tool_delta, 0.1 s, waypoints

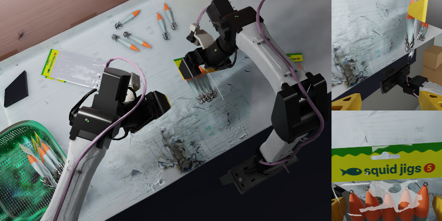R 87 911 353, -50 84 -22, 74 54 40, 90. L -23 825 215, 60 76 25, 69 -65 31, 58. Camera 1059, 0 97 26, 100 0 0

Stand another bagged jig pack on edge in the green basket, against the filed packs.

R491461509516501507485 L501514507494500502499
